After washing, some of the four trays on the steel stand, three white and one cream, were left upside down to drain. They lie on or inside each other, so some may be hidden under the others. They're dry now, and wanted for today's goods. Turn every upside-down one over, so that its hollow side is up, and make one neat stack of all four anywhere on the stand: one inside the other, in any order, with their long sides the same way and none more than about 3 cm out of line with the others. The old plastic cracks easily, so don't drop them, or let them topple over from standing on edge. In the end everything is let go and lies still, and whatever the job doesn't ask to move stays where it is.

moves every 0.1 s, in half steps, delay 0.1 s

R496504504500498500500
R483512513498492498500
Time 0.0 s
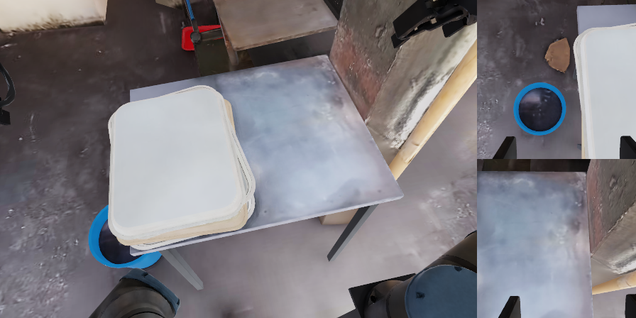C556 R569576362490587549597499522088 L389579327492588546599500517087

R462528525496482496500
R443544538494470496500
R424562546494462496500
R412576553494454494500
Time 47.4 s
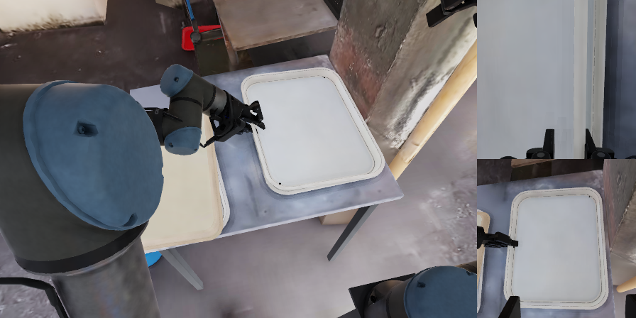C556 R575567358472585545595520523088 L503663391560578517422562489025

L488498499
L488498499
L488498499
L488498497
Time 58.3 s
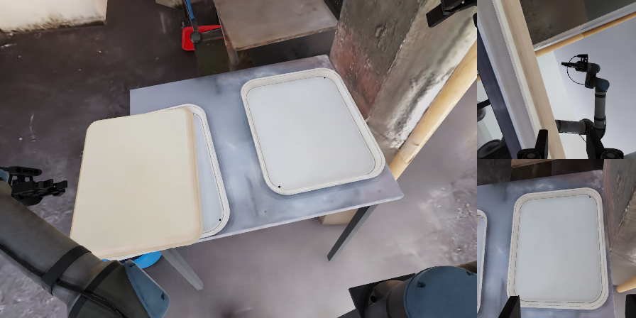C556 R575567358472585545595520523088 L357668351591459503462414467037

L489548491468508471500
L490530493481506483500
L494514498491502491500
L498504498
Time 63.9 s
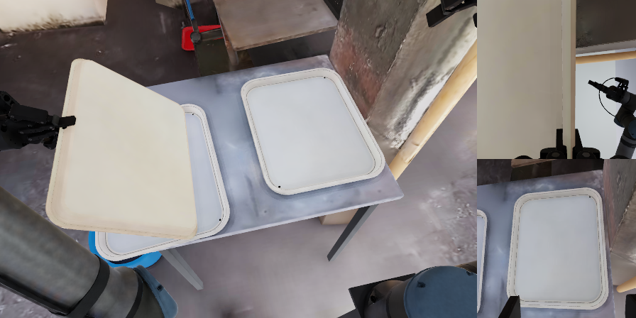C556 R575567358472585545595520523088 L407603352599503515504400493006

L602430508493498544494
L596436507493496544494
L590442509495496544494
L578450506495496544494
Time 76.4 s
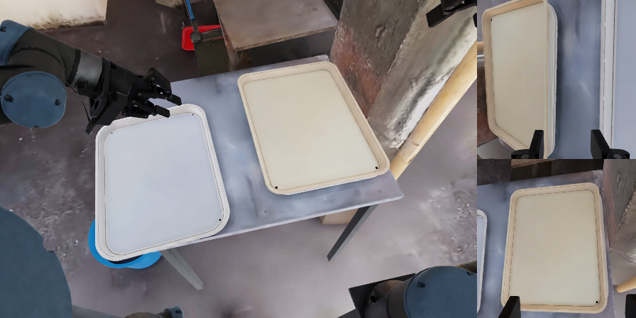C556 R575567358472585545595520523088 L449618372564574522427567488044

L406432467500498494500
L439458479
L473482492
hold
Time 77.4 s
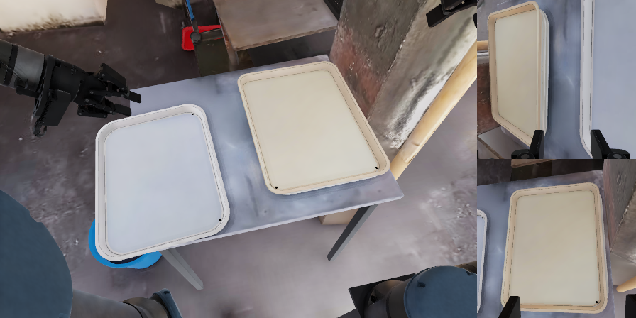C556 R575567358472585545595520523088 L428614368566572523429569487044

L299698452
L307700425
L337682409500500498500
L380646413500500496500
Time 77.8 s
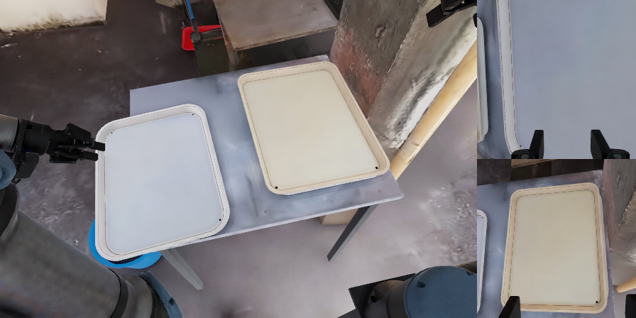C556 R575567358472585545595520523088 L393649359565573523428568487044

L429594436
L470542470
L493510491
hold
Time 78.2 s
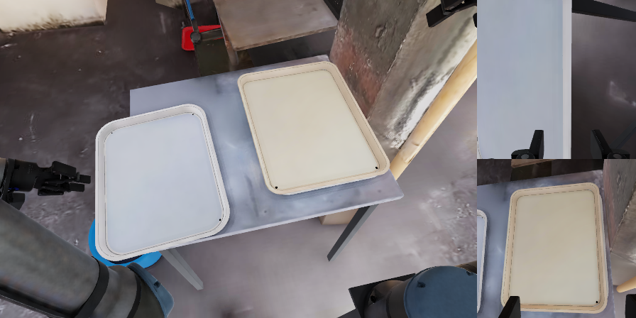C556 R575567358472585545595520523088 L380665349566572523429569487044

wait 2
L508510501
L516518503
L523524508
L523524508
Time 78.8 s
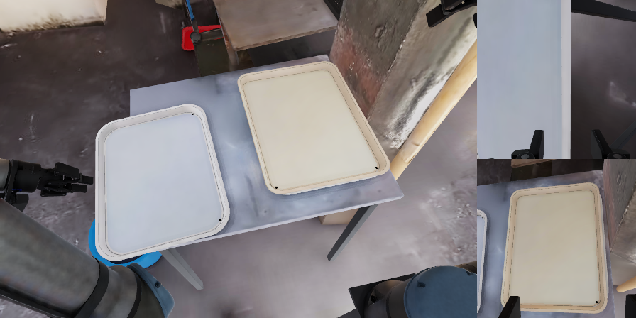C556 R575567358472585545595520523088 L382667349566572523429569487044

L523524508
L523524508
L523524508
L521522508
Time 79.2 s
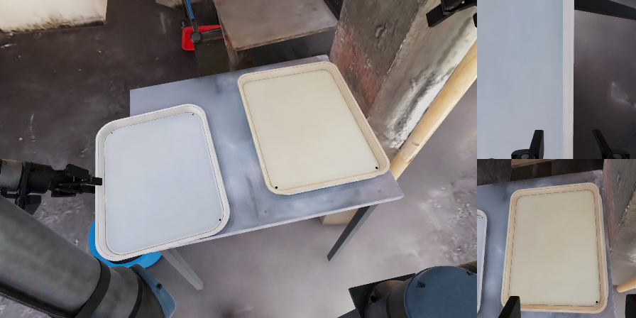C556 R575567358472585545595520523088 L386671351566572523429569487044

L518518505
L514514505
L510510503
L508508503
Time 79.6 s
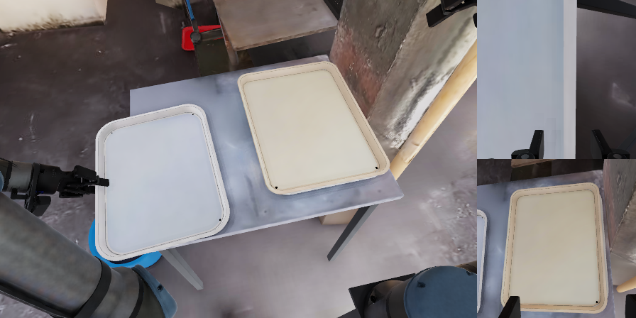C556 R575567358472585545595520523088 L389674352566572523429569487044

L504504502500500498460
L504502500500500498460
L502500500500500500460
L500500500500500500474
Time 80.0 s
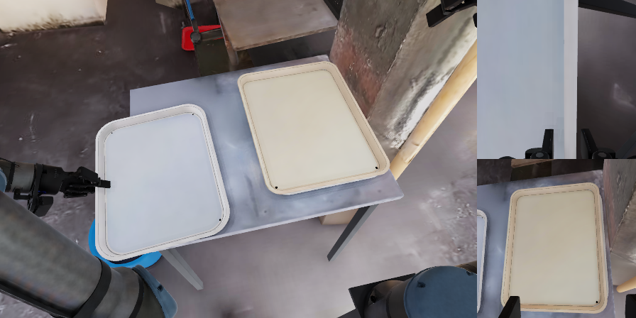C556 R575567358472585545595520523088 L389675352566571523430570487019

L500498500500500500489
L500498500500500500493
L500500500500500500493
L500500502500500500493
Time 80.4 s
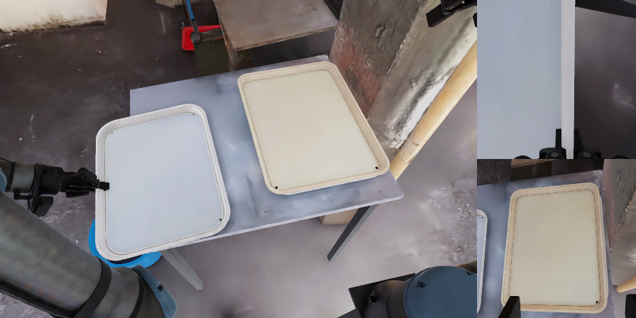C556 R575567358472585545595520523088 L389675352566571523430570487007

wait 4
L500492500
L500484498
L520448504
L539420511
L570408523502502502493
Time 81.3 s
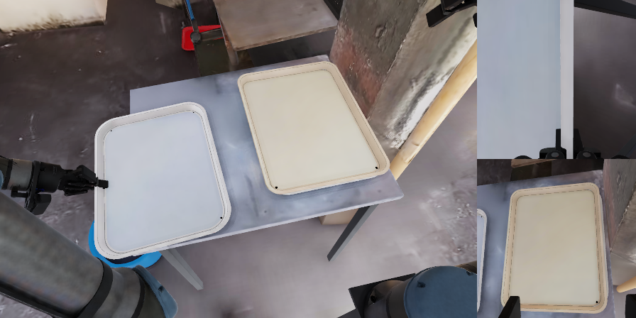C556 R575567358472585545595520523088 L391669352567571522430570487007

L586422531
L598430534
L598430534500502498493
L598430534
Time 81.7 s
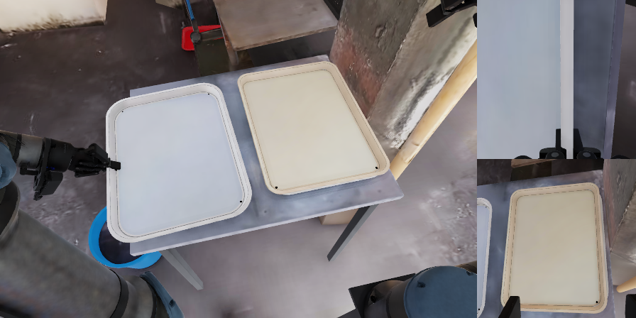C556 R575567358472585545595520523088 L407655358566572522429569488007

L598430536
L596430535500502502493
L596428535
L560454523
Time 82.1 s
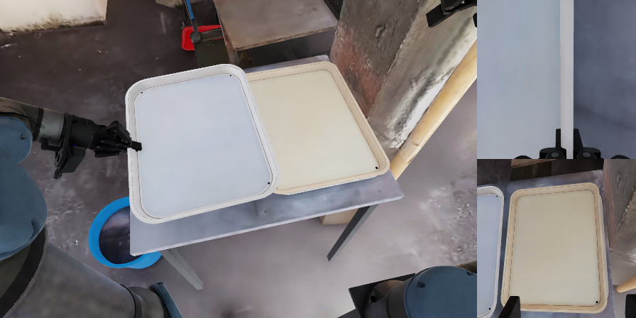C556 R575567358472585545595520523088 L425642364567572521429569489007

L525478508
L500498500
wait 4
L508502507
L526506522498502502493
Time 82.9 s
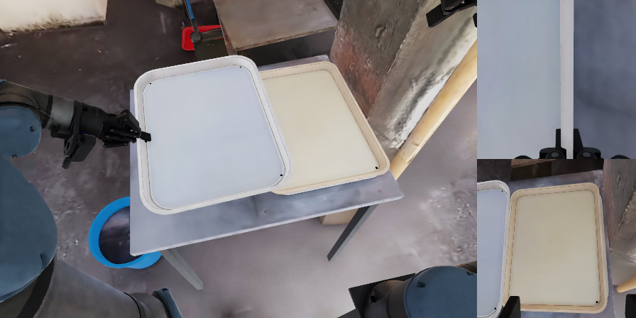C556 R575567358472585545595520523088 L430638366566572521429569489007

L559514543496502506493
L592522561495504508493
L625526572495502510493
L655528576497502508493
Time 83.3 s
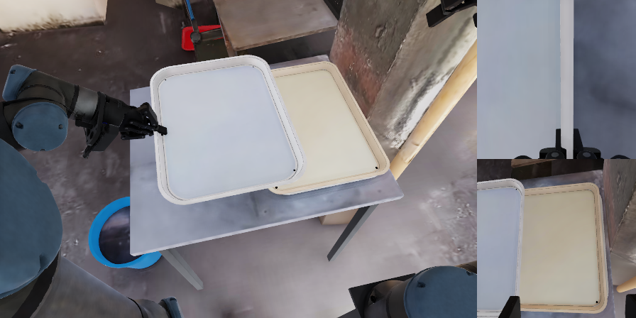C556 R575567358472585545595520523088 L442641374564574519426566489007

L677526570500502506493
L688526559
L687522543
L674518528
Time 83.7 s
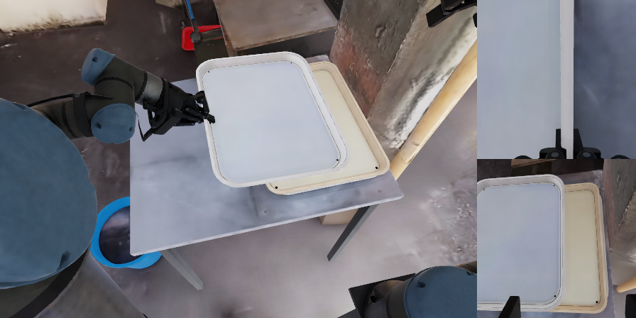C556 R575567358472585545595520523088 L474645386562577518424564489007

L641512513
L590508505502500498493
L538504501
L508502501
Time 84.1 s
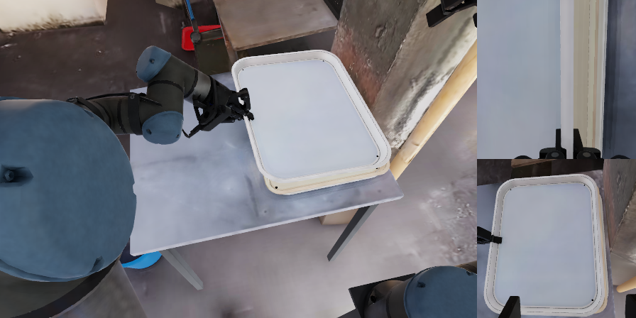C556 R575567358472585545595520523088 L497648389562576518424564490007

hold
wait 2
L510508503500500504493
L520516504499500508493
L526520506499500512493
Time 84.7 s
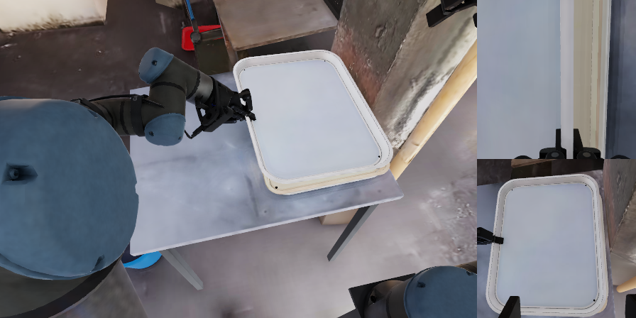C556 R575567358472585545595520523088 L499649389562577518424564490007

L516518505499500508493
L508516505
L500512504
L500510502
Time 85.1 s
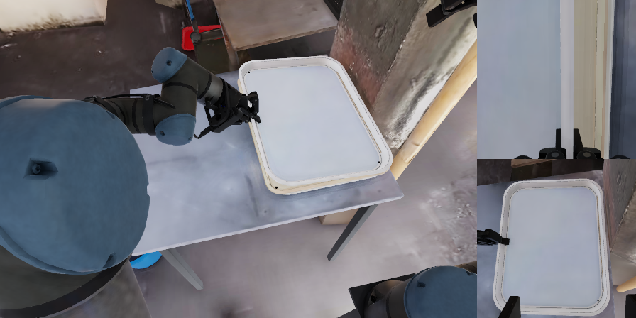C556 R575567358472585545595520523088 L501652390558579518421560490007

L500506500500500500518
L500504500500500500518
L500502500500500500518
L498502500500500500507
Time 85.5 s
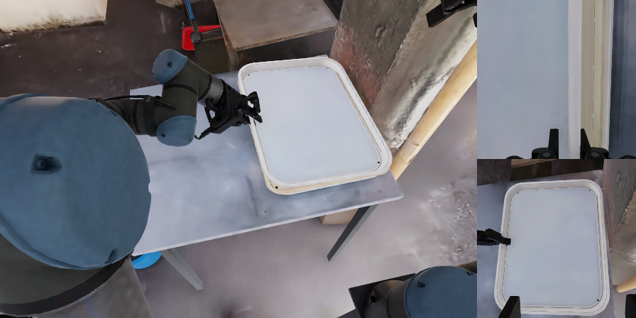C556 R575567358472585545595520523088 L501653390558579518421560490021

hold
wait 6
L494500500
L488500497
L482498497
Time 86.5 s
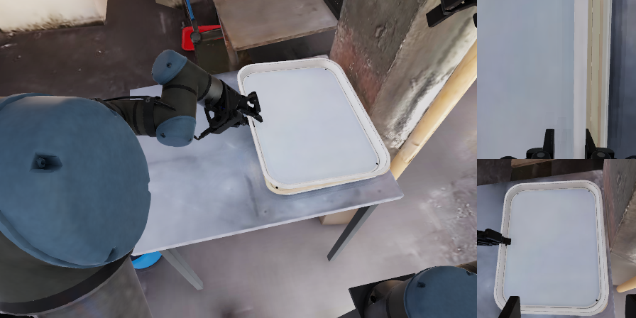C556 R575567358472585545595520523088 L501653390558579518421560490025

L480496496
L476496496
L474496494
L473482492
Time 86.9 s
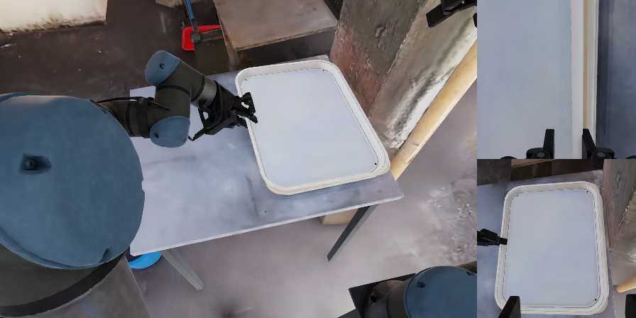C556 R575567358472585545595520523088 L497653389558579518421560490025

L471466492
L457440487500500500528
L445424484500500500528
L433408481500500500540
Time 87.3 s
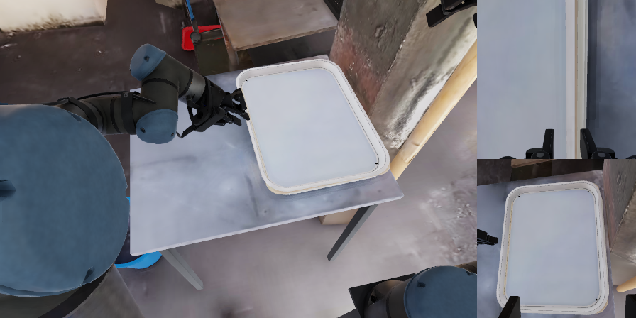C556 R575567358472585545595520523088 L490646387558579517421561490032

L431404481500500500540
L427400478500500500536
L429400478500500500523
L455436486502500500510
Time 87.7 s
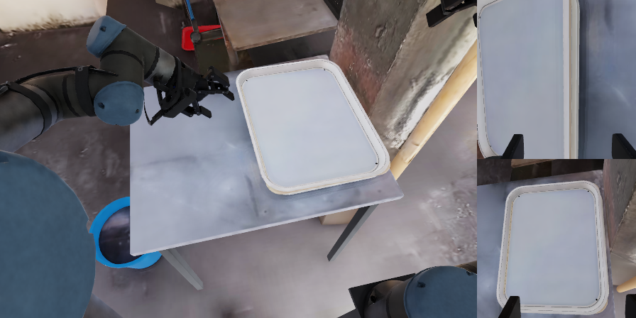C556 R575567358472585545595520523088 L476626382559579517421561489088

L482472497
hold
hold
hold
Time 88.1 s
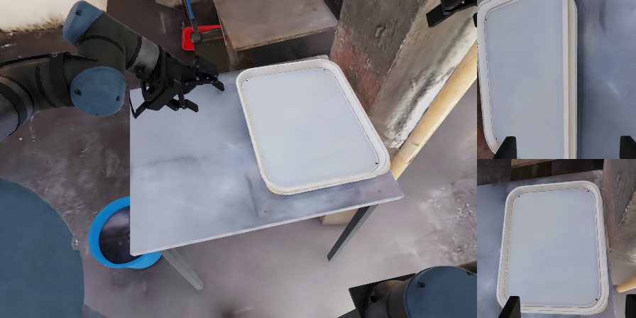C556 R575567358472585545595520523088 L474623382559579518421561490087

hold
hold
hold
hold
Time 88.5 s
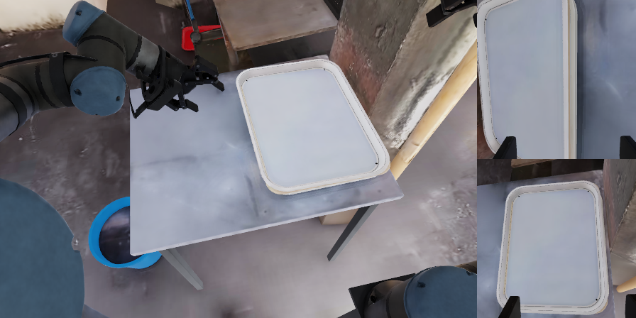C556 R575567358472585545595520523088 L474623382559579518421561490087

hold
hold
hold
hold
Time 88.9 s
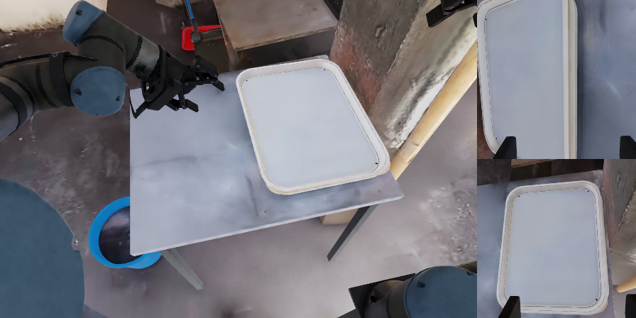C556 R575567358472585545595520523088 L474623382559579518421561490087

hold
hold
hold
hold
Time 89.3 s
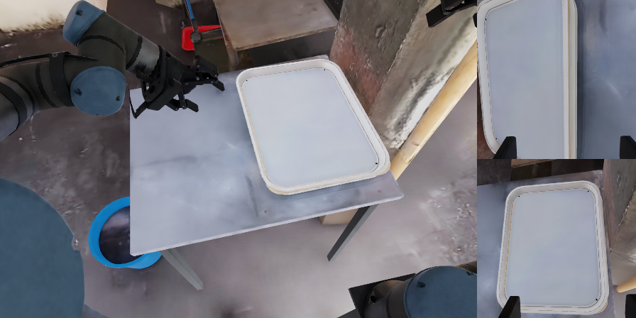C556 R575567358472585545595520523088 L474623382559579518421561490087

done
